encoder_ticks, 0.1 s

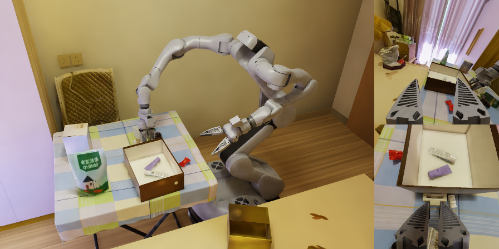R joints 43 -28 -127 -71 49 -16 43, 580 -86 44, 5 31 -95, 100 5 7, 31. L joints 126 -16 -8 -165 -16 24 -14, 345 247 237, 94 -3 -34, 8 -95 30, 119. Camera 910 1480 1286, -29 -77 -56, -94 35 0
2535,1727,608,1238,2609,1865,2543,31,3478,1861,1960,166,1871,2316,1893,119

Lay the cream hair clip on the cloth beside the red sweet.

2535,1727,608,1241,2608,1866,2544,26,3478,1861,1960,166,1871,2316,1893,119
